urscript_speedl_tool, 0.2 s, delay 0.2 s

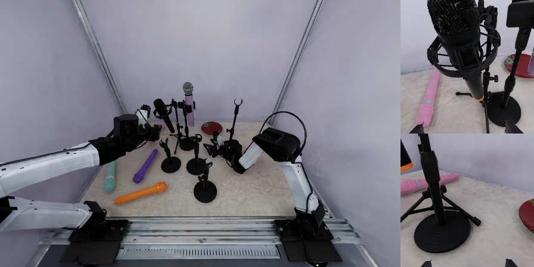R 48 581 595, -69 8 72, 72 3 69, 57. L -221 389 514, 19 28 94, 98 3 -21, 62. Camera 662, 0 65 76, 100 0 0

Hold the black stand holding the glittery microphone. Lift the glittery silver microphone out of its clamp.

speedl(in_tool([-0.023, -0.021, 0.066, 0.28, 0.00, 0.00]), a=5) # right
rq_move(99) # right
speedl(in_tool([0.056, 0.110, 0.029, 0.05, 0.27, -0.03]), a=5) # left
rq_move(85) # left
